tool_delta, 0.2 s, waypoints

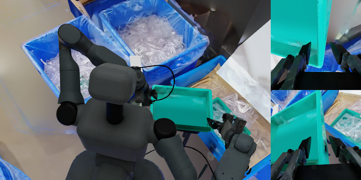R 407 1206 585, -16 68 71, 92 36 -14, 44. L 99 1227 728, 35 92 18, -94 34 9, 45. Camera 1720, 0 84 54, 100 0 0

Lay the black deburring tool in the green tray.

R498509463498502499501 L496503461501499500501
